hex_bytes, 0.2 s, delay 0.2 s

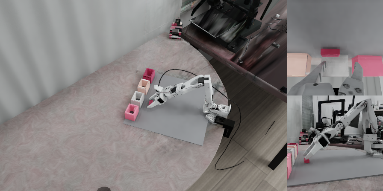R 32 1006 820, -74 65 17, -22 1 -98, 46. Camera 1040, 0 76 65, 100 0 0

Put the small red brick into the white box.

8397DF7C981B81E819965
